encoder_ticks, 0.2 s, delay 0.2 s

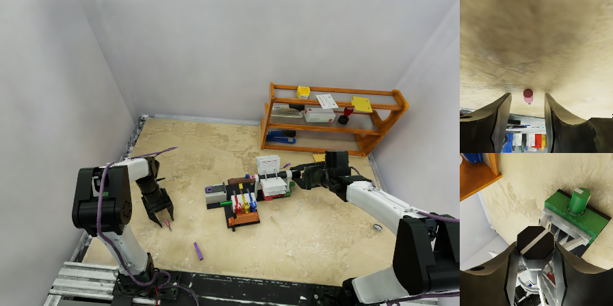R joints 13 91 53 -9 -9 86, 397 -171 111, 63 27 -73, -71 -18 -68, 38. L joints 9 104 57 -56 7 -26, 210 305 13, -22 -16 -96, 60 -80 0, 39. Camera -83 53 819, 62 4 -79, 8 -100 2
2196,3083,2652,1943,1950,3032,38,2145,3235,2698,1408,2124,1751,39

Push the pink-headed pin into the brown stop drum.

2200,3080,2649,1944,1949,3032,23,2143,3233,2694,1415,2122,1747,38
